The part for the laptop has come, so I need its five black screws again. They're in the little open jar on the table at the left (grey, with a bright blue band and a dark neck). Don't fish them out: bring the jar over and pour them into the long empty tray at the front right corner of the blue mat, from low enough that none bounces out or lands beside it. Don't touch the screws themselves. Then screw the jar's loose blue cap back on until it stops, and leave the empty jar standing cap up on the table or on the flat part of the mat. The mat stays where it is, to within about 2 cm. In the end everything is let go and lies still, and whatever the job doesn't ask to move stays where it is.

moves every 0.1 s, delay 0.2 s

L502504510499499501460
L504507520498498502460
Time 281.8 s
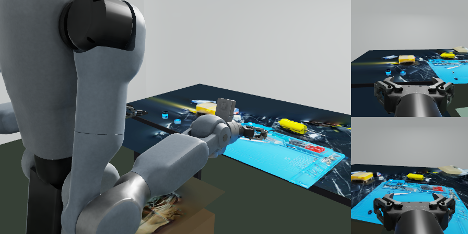C520 R566599499556529578581499441103e464594373 L469600550575525561563501422104e349580441

L507512538498496503463e506519542
L510518551497494503483e510522555
L512521557496494504494
L513523558495494505500
L512522561496493505500e530517554
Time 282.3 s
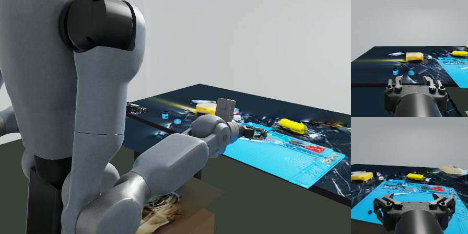C520 R566599499556529578581499441103e464594373 L472605567570531564568501426058e354587457

L512523562496493504500e528511556
L515523551497496504500
L517522542497497503500
L514518528498498502500
L511513518e506498523
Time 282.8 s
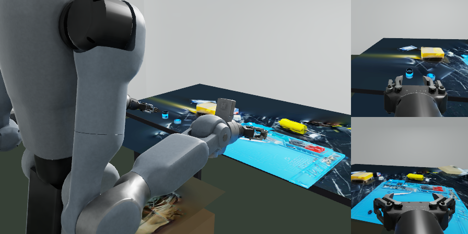C520 R566599499556529578581499441103e464594373 L479615596560540569575501433058e369595480

L507508506e498497515
L501503502
hold
hold
hold
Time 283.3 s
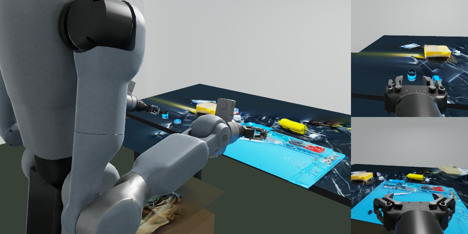C520 R566599499556529578581499441103e464594373 L483619602559542569576502435058e373595489

L505506506
L510512513
L512515516
L513516516e510497519
L512513513e507497517
L507510511
L503505506
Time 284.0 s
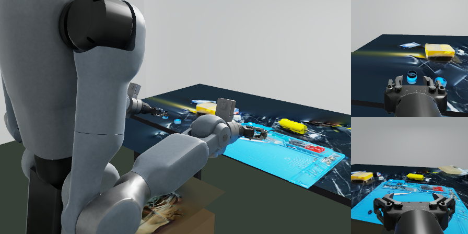C520 R566599499556529578581499441103e464594373 L489625608559542569575501434058e378594494

L501502501
hold
hold
L501500499500500500460
L501500499500500500460
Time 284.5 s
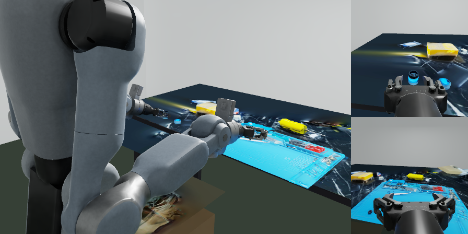C520 R566599499556529578581499441103e464594373 L489626611559542569576502435058e379594497

L501500500500501500470
L501500500500500500488
L500500501500500500488
L500500500500500500488
L500494497
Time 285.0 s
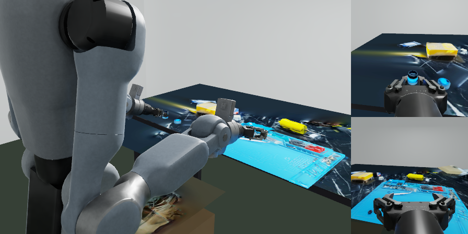C520 R566599499556529578581499441103e464594373 L490626611559542569575502434029e379594497

L501487495500501500490
L504488479500504499490
L505493466500507499490
L509499456500509500490e477497490
L512498455500509500490e479497492
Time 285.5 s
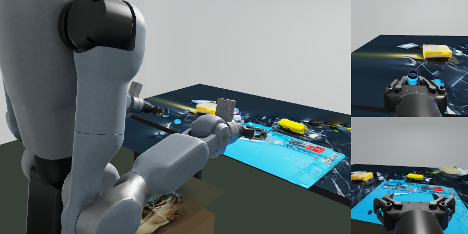C520 R566599499556529578581499441103e464594373 L491623605562542567573501432029e377594495

L521498458500508500490
L529498460500508499490
L537498464500508499490
L541499468501507500490
L542499471501507500490
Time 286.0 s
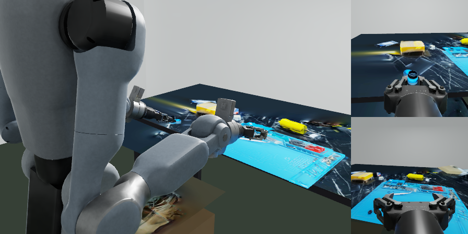C520 R566599499556529578581499441103e464594373 L501624584571542557562501422029e372594492

L539502472500506500490e517501510
L529504480499504500490e512499511
L523505485500504500490
L511507494
L504509497
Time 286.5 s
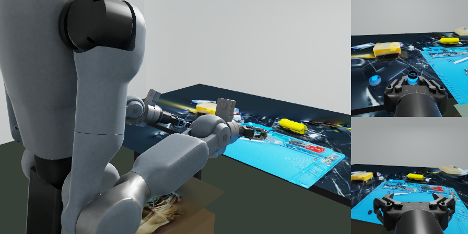C520 R566599499556529578581499441103e464594373 L519624570577542549553501415029e379595494

L500506500
L500503499e498499504
hold
hold
hold
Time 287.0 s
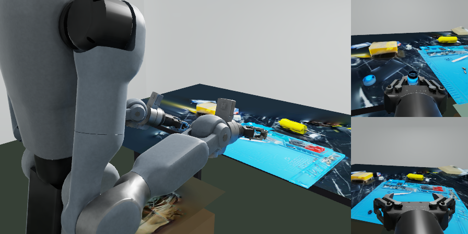C520 R566599499556529578581499441103e464594373 L521626569577542548552502415029e381595495

hold
R494503507500497500460 L499499501500500500531
R489505513500495500460 L499498501500500500531
R479510526499490500460e529497488 L500490500500500500523
R470514535499485501478e539496488 L501481500500500500506
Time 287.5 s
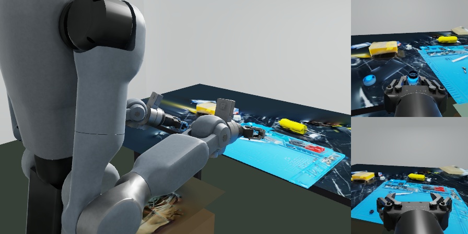C520 R564600500554529579582500443085e466594373 L521626569577542548552502415044e380594496

R465518541499482500490 L496469505498498501500e498496513
R462520545499481501500 L491462509497497503500e499494517
R462521545498481501500 L479472521493494510500
R464520544499482500500e536500518 L467489530487491516500
R463520545499482500500e536499522 L463493537488491518500e484428604
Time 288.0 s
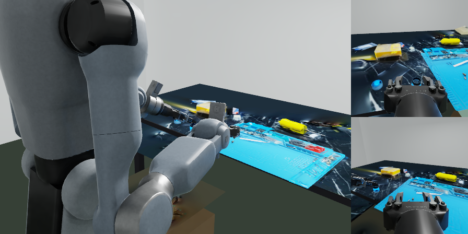C520 R547607520529530591595501470053e481593373 L517618571572551548556500417058e379590503

R463522545498481501500 L460499535487490520500e492418595
R465520545499482501500 L461503536488490519500e500428572
R468520545499484500500 L465504537490491517500e506440551
R475519542499489500500 L485504528497495508500
R484516538499494500500 L501510512
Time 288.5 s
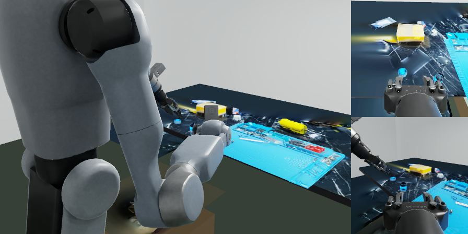C520 R527616544497531595600501503053e496593387 L501618585547578542568498427058e377565538

R492513527499497501500e513496525 L503510502e504488508
R496509519e513495517 L502502501e501482511
R501506508 L500497503
R500503503 L501498500
hold
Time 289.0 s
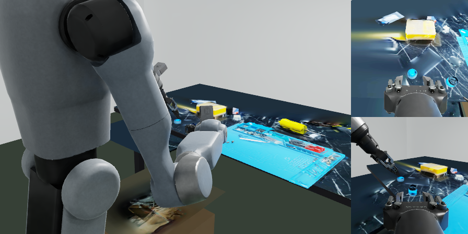C520 R521621558488532594599502512053e502592401 L499620590542581542570500429058e379555545

hold
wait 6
R500504507 L503506503
R499507514 L506512507
R498509518 L507516509e511492506
R499510518e509495517 L506516510e511488508
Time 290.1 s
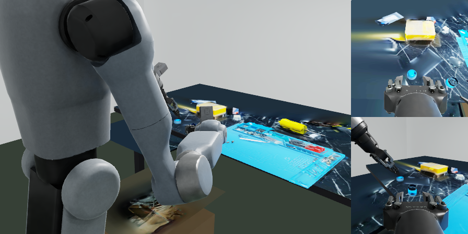C520 R520623561488532594599502512053e503592404 L501621590542580542570500428058e380555546

R499509514e512494513 L504512510
R500508510 L504510508
R502505504 L503505504
R501502502 L501502502e503493504
Le502493504
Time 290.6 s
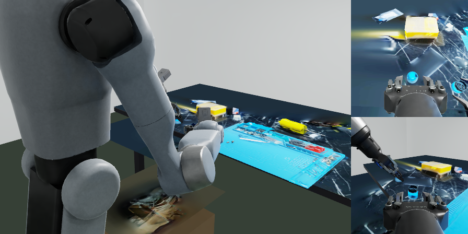C520 R520626568488532594599502512053e505590411 L503628594542581541570500429058e384553548

L499499502
L499500502
hold
hold
hold
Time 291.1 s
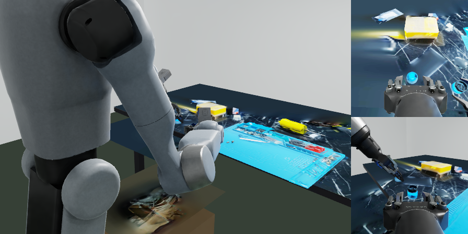C520 R520626569488532594599502512053e505590411 L504628594542581542570500429058e384551548

hold
R500500500500500500460 L500500500500500500461
R500500500500500500460 L500500500500500500461
R500500500500500500471 L500500500500500500472
R500500500500500500482 L500500500500500500488
R500500500500500500482 L500500500500500500488
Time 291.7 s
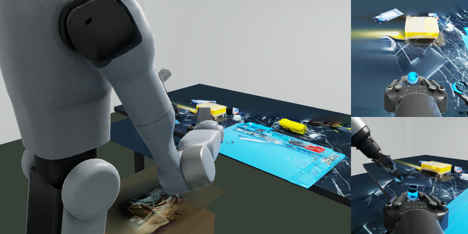C520 R520626569488532594599502512031e505590411 L504628594542581542570500429031e384551549

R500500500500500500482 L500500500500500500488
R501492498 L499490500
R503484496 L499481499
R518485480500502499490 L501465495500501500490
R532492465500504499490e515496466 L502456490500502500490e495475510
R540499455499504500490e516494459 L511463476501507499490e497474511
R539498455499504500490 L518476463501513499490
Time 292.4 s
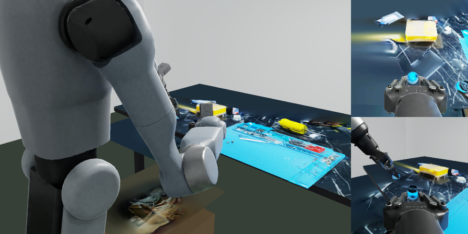C520 R524622564490532594599502510031e507590406 L503619593541581541570500428032e383548550

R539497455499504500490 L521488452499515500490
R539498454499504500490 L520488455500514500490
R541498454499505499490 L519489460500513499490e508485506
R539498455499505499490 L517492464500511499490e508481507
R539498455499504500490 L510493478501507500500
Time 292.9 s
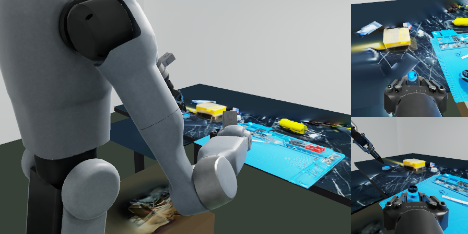C520 R544622540497534594600502503031e512586387 L511609574550581532553500415025e384541553

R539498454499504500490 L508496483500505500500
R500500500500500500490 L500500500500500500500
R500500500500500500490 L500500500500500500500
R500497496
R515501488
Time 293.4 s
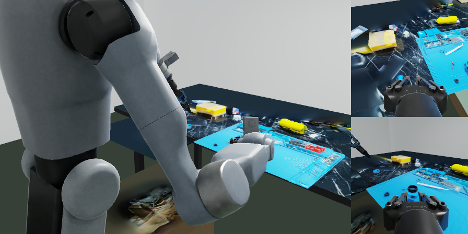C520 R557622526501535593600502498031e515582375 L515607567553580527546500411019e386537554

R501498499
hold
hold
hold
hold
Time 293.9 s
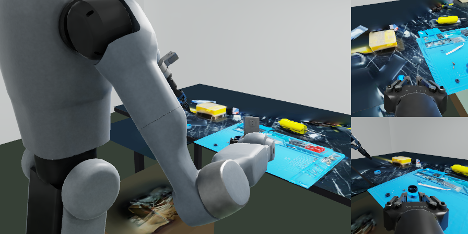C520 R559622524502536593600502497031e515582374 L515607567553580527546501411019e386537554

R507500492 L496506504500498500540
R514500484500502500490 L491511508500497500540
R529500470498503498490 L486516511500496501528e494491502
R535500461498503498490 L485517514500495501510e494488503
R540497457497503495490 L489517515500495500500
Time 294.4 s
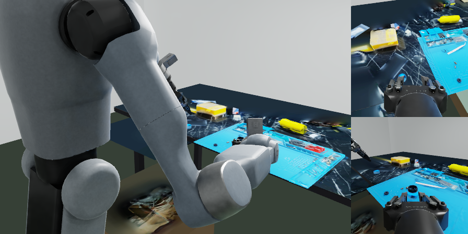C520 R562622519503536593600502496031e515580371 L513610568552580529548500412053e385537554

R539500456495503493490 L491518515500496500500
R539499456494501490490 L496519511
R538499457493500488490 L502517510e509496502
R539499457491500486490 L504509506e509492503
R537499458490499484490 L500502505
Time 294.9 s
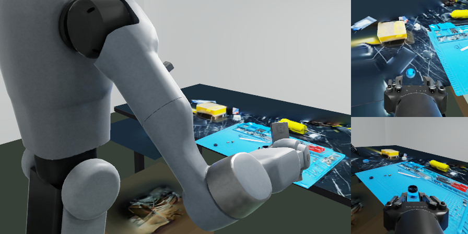C520 R580621498511542590599489493031e519571359 L509618573550581531552501415058e384535555

R537498459490498484490 L500499503
R537498459490498484490e506479485
R534498462491499486490e504483487 Le503491503
R528499468493499488490 Le503489503
R520499477495499491490
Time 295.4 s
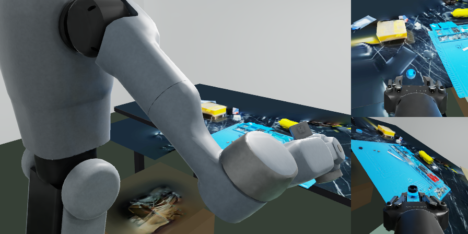C520 R599620477521552583592461501031e524559350 L510620574550581531552501415058e386533555

R514500484496500495490
R508500492498500497490
R504499496
R502500498
R503499499
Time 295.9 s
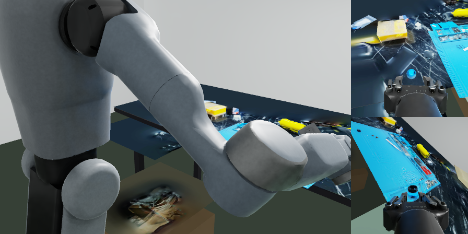C520 R605620469526555579587451505031e525555347 L510620575550581532553501415058e387531556

R503499499
R502499499
R502499499
R502499499
hold
hold
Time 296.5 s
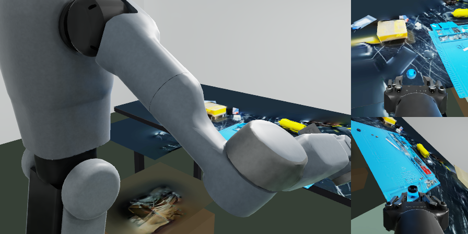C520 R606620469526555579587451505031e525554347 L510620575550581532553501415058e387531556

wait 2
R500500500496494497490 L502504501
R500500500491488494490 L504507503
R503499500487482490490 L504509504
R503500500485477488490 L504510505
R504501501484477486490 L504510505
R505501502484478484490 L503509505e509496501
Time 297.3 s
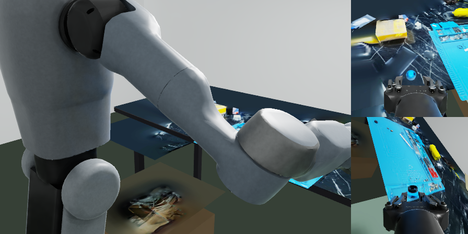C520 R606620468516564575577444531031e530551351 L512622576550581531553501415058e389532556

R501501504485478485490 L503509505e509495501
R501501505485479485490 L504507505
R499502507487483484490 L504506504
R497501507490485483490 L503507504
R494502507491486483490 L501505502
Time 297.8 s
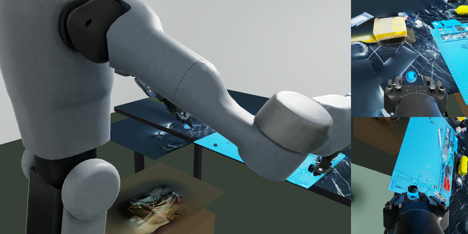C520 R608621468511581557539443573031e538548359 L514626577550581531553500415058e393532556

R495501505492488483490 L500502501
R494500505494491482490 L500501501
R494501504496493482490 Le503494501
R491503504498495484490 Le503493502
R491503502500498485490
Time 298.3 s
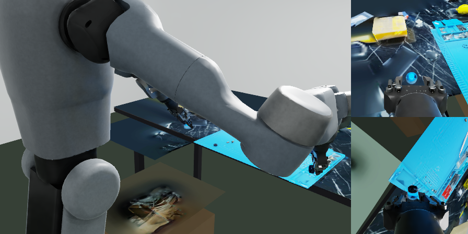C520 R609622469529583548504449586031e539546358 L515628578550581531553501415058e394532556

R491503501500499486490
R491504502500499486490
R492502503501499486490
R491502501500499487490
R491500501500499486490
